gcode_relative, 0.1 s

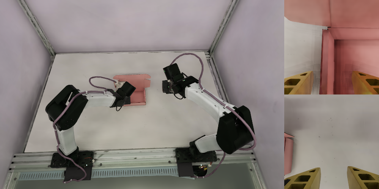R 330 -196 154, 57 1 -82, 2 -100 0, 30. L 343 71 33, 59 3 -81, 3 -100 -1, 43. Camera -179 -23 900, 53 -3 -85, -4 -100 1

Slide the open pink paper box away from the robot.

T1 G91 G1 X0.0 Y0.0 Z0.0 A0.0 B0.0 C0.0 S29.9
T2 G91 G1 X-0.1 Y-0.5 Z0.4 A0.2 B0.1 C0.0 S32.9
